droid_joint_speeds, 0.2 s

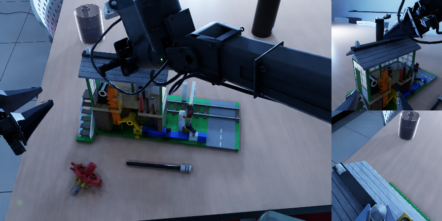R joints 40 119 107 -16 6 3, 479 83 216, 71 49 -50, 57 -82 0, 14. L joints 12 92 34 62 64 1, 378 231 192, 63 -77 2, -77 -63 -5, 39. Camera -55 22 601, 70 -2 -72, -3 -100 0

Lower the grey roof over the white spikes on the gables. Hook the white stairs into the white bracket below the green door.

[0.00, 0.00, -0.06, 0.06, 0.00, 0.00, 1.00, 0.00, 0.00, 0.00, 0.00, 0.00, 0.00, 0.55]
